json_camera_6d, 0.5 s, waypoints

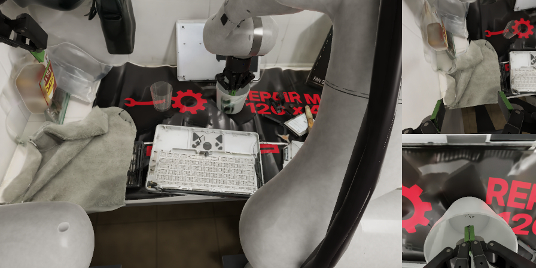R 105 -136 962, -7 66 75, 97 -13 20, 2. L -338 -141 516, -9 26 96, 99 -1 10, 87. Camera 694, 6 -65 -76
{"right": {"position": [0.105, -0.136, 0.962], "rotation": [-0.226, -0.744, 0.628, 0.971, -0.125, 0.202], "gripper": 0.002}, "left": {"position": [-0.338, -0.141, 0.516], "rotation": [-0.038, -0.966, 0.256, 0.995, -0.013, 0.100], "gripper": 0.087}}

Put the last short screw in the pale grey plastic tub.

{"right": {"position": [0.105, -0.132, 0.972], "rotation": [-0.226, -0.745, 0.627, 0.972, -0.126, 0.200], "gripper": 0.000}, "left": {"position": [-0.338, -0.141, 0.516], "rotation": [-0.038, -0.966, 0.256, 0.995, -0.013, 0.100], "gripper": 0.087}}
